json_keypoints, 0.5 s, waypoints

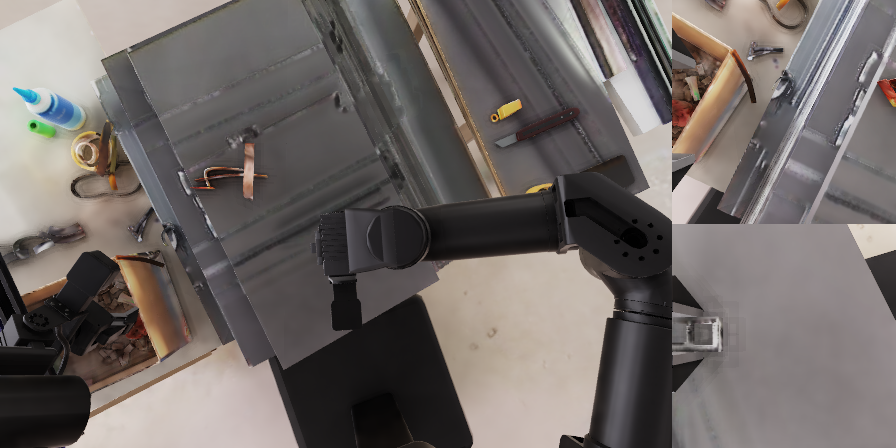R 382 -52 248, 0 0 -100, 27 96 -1, 26. L 422 326 325, 11 -17 -98, -84 -55 0, 63. Camera 399 -27 1133, 2 -4 -100, -34 -94 3
{"right": {"points": [382.9, -51.9, 368.1, 376.3, -74.5, 248.2, 388.4, -30.5, 248.0]}, "left": {"points": [408.8, 347.2, 442.5, 387.5, 303.6, 325.2, 456.9, 349.3, 325.0]}}

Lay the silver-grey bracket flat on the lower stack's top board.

{"right": {"points": [385.6, -181.4, 512.4, 378.7, -190.1, 392.0, 397.5, -166.6, 393.0]}, "left": {"points": [408.8, 347.1, 442.5, 387.2, 303.3, 325.2, 457.1, 349.4, 325.0]}}
